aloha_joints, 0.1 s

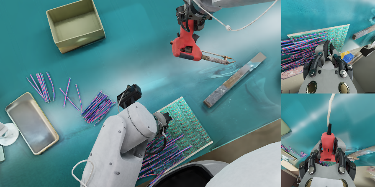R joints 25 -68 -52 -81 92 38 8, 510 -168 105, 23 5 -97, -45 -88 -16, 39. L joints 73 -67 -48 -110 36 48 -72, 279 26 42, 4 -42 -91, 8 -90 42, 0. Camera 175 149 850, 25 -12 -96, -44 -90 0
[1.273, -1.169, -0.840, -1.914, 0.634, 0.839, -1.248, 0.00, 0.430, -1.192, -0.905, -1.420, 1.611, 0.666, 0.135, 0.32]

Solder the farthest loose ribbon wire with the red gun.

[1.280, -1.173, -0.841, -1.905, 0.632, 0.829, -1.238, 0.00, 0.438, -1.120, -0.835, -1.515, 1.793, 0.690, -0.100, 0.00]
